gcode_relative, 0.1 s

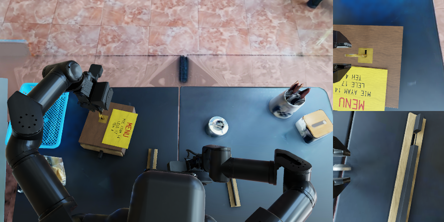R 256 -50 36, -10 43 -90, 97 23 0, 31. L 485 334 199, 0 0 -100, -10 -100 0, 25. Camera 40 -1 1257, 40 2 -92, 8 -100 1

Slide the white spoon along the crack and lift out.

T1 G91 G1 X-0.4 Y0.5 Z-1.9 A0.0 B0.0 C0.0 S32.0
T2 G91 G1 X0.0 Y0.0 Z0.0 A0.0 B0.0 C0.0 S25.5
